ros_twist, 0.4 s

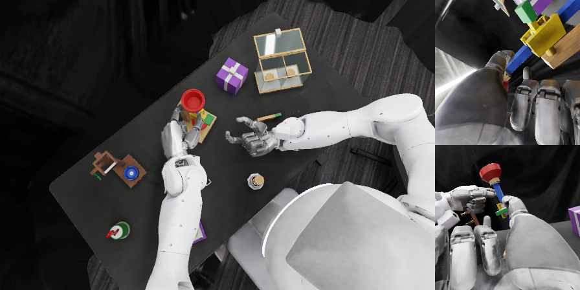R 457 -92 173, 68 31 66, 12 -94 32, 43, tips -49 -71 200, -47 -123 200, -22 -77 98, -3 -78 93, 16 -85 82. L 573 -16 216, 26 -85 -45, 96 29 0, 34, tips -50 71 198, -50 112 197, -28 75 100, -8 77 94, 9 86 86. Camera 335 103 996, 14 -13 -98, -69 -72 0

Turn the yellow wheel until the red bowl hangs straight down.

right_twist: {linear: {x: 0.065, y: 0.062, z: -0.051}, angular: {x: 0.48, y: 0.84, z: -0.08}}
right_gripper: {position: 0.050}
right_thumb: {thumb_x: -0.003, thumb_y: 0.006, thumb_z: 0.001}
right_index: {index_x: -0.002, index_y: -0.006, index_z: 0.001}
right_middle: {middle_x: 0.000, middle_y: 0.000, middle_z: 0.000}
right_ring: {ring_x: 0.000, ring_y: 0.000, ring_z: 0.000}
right_little: {little_x: 0.000, little_y: 0.000, little_z: 0.000}
left_twist: {linear: {x: -0.102, y: 0.089, z: -0.059}, angular: {x: 0.70, y: -0.15, z: -0.40}}
left_gripper: {position: 0.036}
left_thumb: {thumb_x: 0.000, thumb_y: 0.000, thumb_z: 0.000}
left_index: {index_x: 0.000, index_y: 0.000, index_z: 0.000}
left_middle: {middle_x: 0.000, middle_y: 0.000, middle_z: 0.000}
left_ring: {ring_x: 0.000, ring_y: 0.000, ring_z: 0.000}
left_little: {little_x: 0.000, little_y: 0.000, little_z: 0.000}
